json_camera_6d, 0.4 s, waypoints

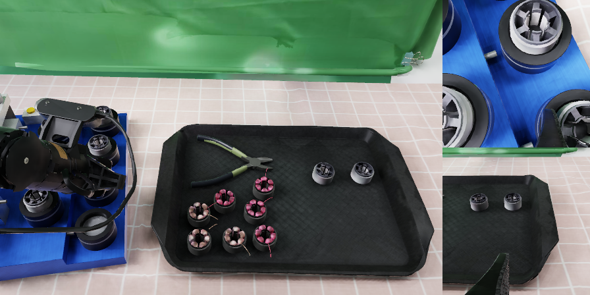R 313 151 393, -3 -49 87, 100 0 4, 100. L -195 44 569, 10 17 98, 97 18 -13, 38. Camera 521, 2 -68 -73
{"right": {"position": [0.313, 0.151, 0.393], "rotation": [0.018, -0.874, -0.485, 0.999, 0.000, 0.036], "gripper": 0.100}, "left": {"position": [-0.195, 0.044, 0.569], "rotation": [0.199, -0.969, 0.148, 0.975, 0.180, -0.132], "gripper": 0.038}}

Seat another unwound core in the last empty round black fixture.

{"right": {"position": [0.313, 0.150, 0.393], "rotation": [0.017, -0.874, -0.486, 0.999, -0.001, 0.036], "gripper": 0.100}, "left": {"position": [-0.182, 0.025, 0.551], "rotation": [0.204, -0.968, 0.144, 0.973, 0.184, -0.140], "gripper": 0.048}}
